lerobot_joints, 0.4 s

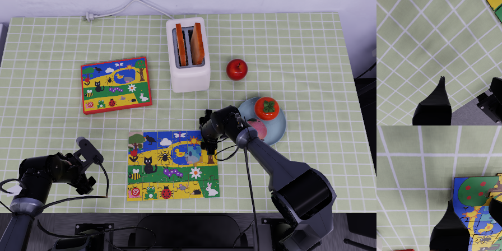R joints 31 115 -76 13 50 112, 320 -63 20, -1 21 -98, -100 -1 1, 55. L joints 6 75 -41 -2 58 53, 199 315 80, -1 0 -100, -72 -69 0, 70. Camera 149 -3 848, 25 -1 -97, -2 -100 0
{"right_j1.pos": 30.5, "right_j2.pos": 114.9, "right_j3.pos": -75.7, "right_j4.pos": 13.3, "right_j5.pos": 50.0, "right_j6.pos": 112.4, "right_grip.pos": 55, "left_j1.pos": 6.3, "left_j2.pos": 75.1, "left_j3.pos": -40.5, "left_j4.pos": -2.4, "left_j5.pos": 58.1, "left_j6.pos": 52.6, "left_grip.pos": 70}

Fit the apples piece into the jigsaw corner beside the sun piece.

{"right_j1.pos": 30.4, "right_j2.pos": 115.2, "right_j3.pos": -75.4, "right_j4.pos": 13.4, "right_j5.pos": 49.4, "right_j6.pos": 111.9, "right_grip.pos": 49, "left_j1.pos": 6.3, "left_j2.pos": 75.1, "left_j3.pos": -40.5, "left_j4.pos": -2.4, "left_j5.pos": 58.1, "left_j6.pos": 52.6, "left_grip.pos": 70}
